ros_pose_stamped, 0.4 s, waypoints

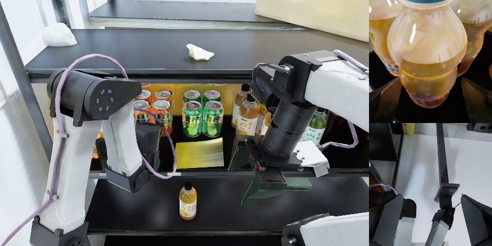R 116 -117 457, -5 20 -98, -99 -12 2, 87. L 362 211 339, 71 70 -8, 70 -72 -1, 86. Camera -243 1 862, 81 -1 -59, -1 -100 0
right_pose: {position: {x: 0.1157, y: -0.1172, z: 0.4567}, orientation: {x: -0.745, y: 0.659, z: 0.086, w: 0.061}}
right_gripper: {position: 0.0866}
left_pose: {position: {x: 0.3622, y: 0.2114, z: 0.3393}, orientation: {x: -0.681, y: -0.274, z: -0.628, w: 0.259}}
left_gripper: {position: 0.0860}

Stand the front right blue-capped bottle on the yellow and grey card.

right_pose: {position: {x: 0.1156, y: -0.1172, z: 0.4567}, orientation: {x: -0.745, y: 0.659, z: 0.086, w: 0.062}}
right_gripper: {position: 0.0420}
left_pose: {position: {x: 0.3611, y: 0.2127, z: 0.3383}, orientation: {x: -0.681, y: -0.274, z: -0.628, w: 0.259}}
left_gripper: {position: 0.0303}
